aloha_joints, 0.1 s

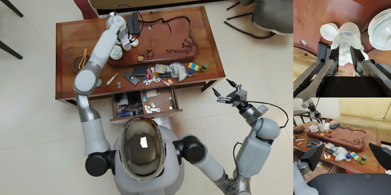R joints -119 54 122 121 64 -35 -57, 297 -443 608, 89 38 -25, 40 -92 2, 92. L joints 135 85 -100 -37 1 -37 63, 756 33 439, 36 -9 -93, -27 94 -19, 24. Camera 71 -14 1398, 25 -4 -97, -14 -99 0
[2.357, 1.488, -1.737, -0.640, 0.012, -0.651, 1.091, 0.26, -2.081, 0.948, 2.123, 2.120, 1.125, -0.606, -0.998, 1.00]

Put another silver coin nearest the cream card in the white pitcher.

[2.390, 1.514, -1.726, -0.588, 0.033, -0.663, 1.061, 0.10, -2.081, 0.948, 2.123, 2.120, 1.125, -0.606, -0.998, 1.00]
